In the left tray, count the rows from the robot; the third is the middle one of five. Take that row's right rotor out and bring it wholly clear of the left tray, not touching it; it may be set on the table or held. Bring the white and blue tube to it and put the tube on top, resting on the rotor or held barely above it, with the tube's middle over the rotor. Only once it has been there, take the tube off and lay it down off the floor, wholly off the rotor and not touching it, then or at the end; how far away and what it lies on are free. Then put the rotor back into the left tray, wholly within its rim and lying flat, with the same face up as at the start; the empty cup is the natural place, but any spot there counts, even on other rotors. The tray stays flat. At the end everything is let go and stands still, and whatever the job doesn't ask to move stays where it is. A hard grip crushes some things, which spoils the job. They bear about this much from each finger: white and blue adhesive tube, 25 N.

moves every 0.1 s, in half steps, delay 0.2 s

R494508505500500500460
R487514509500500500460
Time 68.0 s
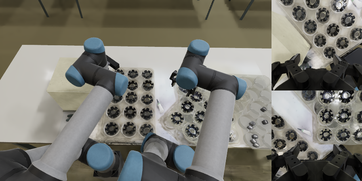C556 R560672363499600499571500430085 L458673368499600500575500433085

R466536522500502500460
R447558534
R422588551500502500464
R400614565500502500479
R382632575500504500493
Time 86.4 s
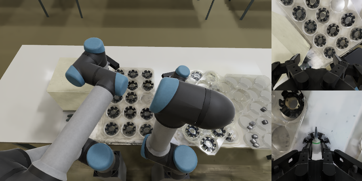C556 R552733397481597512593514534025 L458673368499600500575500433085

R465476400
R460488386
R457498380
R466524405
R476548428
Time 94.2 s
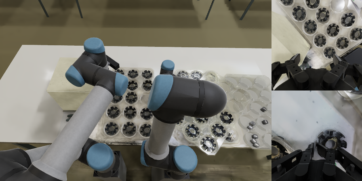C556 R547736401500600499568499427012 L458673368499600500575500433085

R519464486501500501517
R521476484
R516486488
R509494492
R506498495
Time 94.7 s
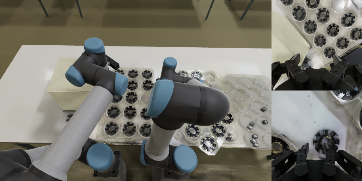C556 R549730399500600499568500427039 L458673368499600500575500433085

hold
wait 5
R500508500
R500514500
R500524500
R500532500
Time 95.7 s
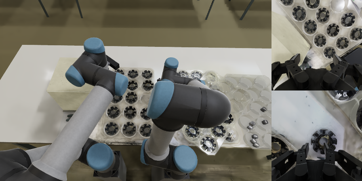C556 R550730398499600500568500427039 L458673368499600500575500433085

R500532500
R500530500
R500522500
R500514500
R500510500
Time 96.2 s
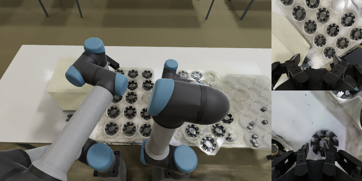C556 R550733398499600500568500427039 L458673368499600500575500433085

R500506500
R500504500
hold
hold
hold
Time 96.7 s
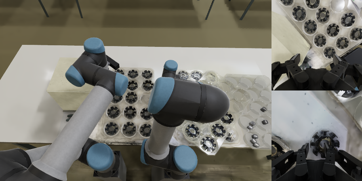C556 R550735398499600500568500427039 L458673368499600500575500433085

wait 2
R500506500
R499512501
R499518501
R500522500
R500524500
R499524499
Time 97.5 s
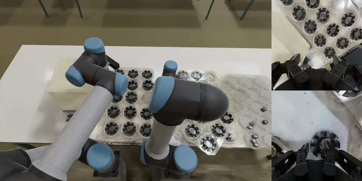C556 R550736399499600500568500427039 L458673368499600500575500433085

R499518499
R499512499
R499506499
hold
hold
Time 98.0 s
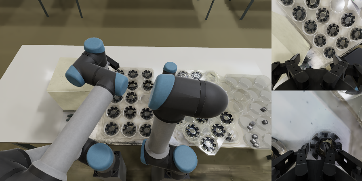C556 R550739399499600500568500427039 L458673368499600500575500433085

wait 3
R500502500
R500504500
hold
hold
R500500500499500499461
R500498500499500499461
R500498500500500500461
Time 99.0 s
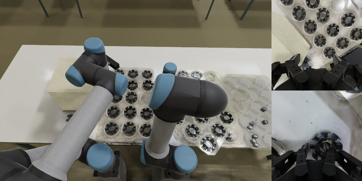C556 R550739398499600500568500427039 L458673368499600500575500433085

hold
R501498504501500499470
R501498504501500499471
R501498504501500499471
hold
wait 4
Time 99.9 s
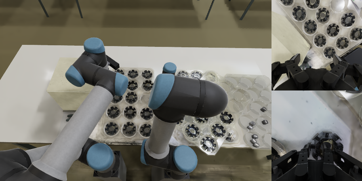C556 R550739399500600500568500427029 L458673368499600500575500433085

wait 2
R499486499
R499472499
R499436499
R499404499
R476400497
R454404493
R407430486
R367454480
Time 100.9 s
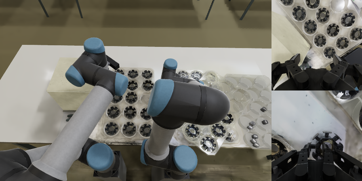C556 R549730399500600500568500427029 L458673368499600500575500433085

R340472477
R323484476
R347500478
R374514481
R414522485
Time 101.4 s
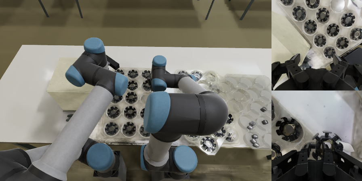C556 R530724396500600500568500427029 L458673368499600500575500433085

R447526491
R472522496
R486516496
R495510497
R498508494
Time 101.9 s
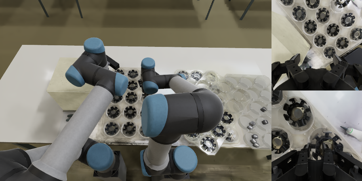C556 R517726395500600500568500427029 L458673368499600500575500433085

R499506496
R500504494
R499502496
R500502497
hold
